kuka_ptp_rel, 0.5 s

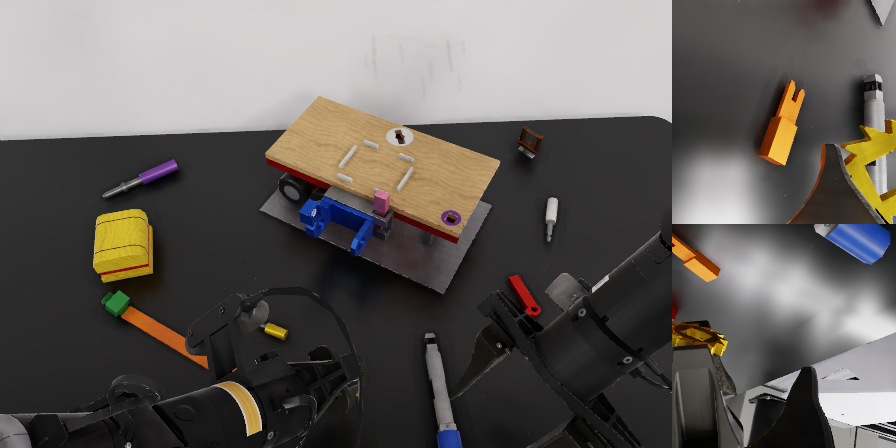R joints 19 85 -44 46 64 46, 168 -93 112, -25 58 -77, -81 -56 -16, 59. L joints -54 89 -26 -10 -18 -56, 224 30 74, 50 -57 -65, 7 -72 69, 43. Camera 14 19 567, 62 2 -78, -1 -100 -3

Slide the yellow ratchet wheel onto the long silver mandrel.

R: PTP_REL {A1 1.06, A2 6.91, A3 -1.78, A4 11.64, A5 -3.41, A6 2.07}
R: GRIP(60.6)
L: PTP_REL {A1 -1.66, A2 1.50, A3 -0.18, A4 -1.88, A5 -2.07, A6 -1.52}
L: GRIP(0.0)
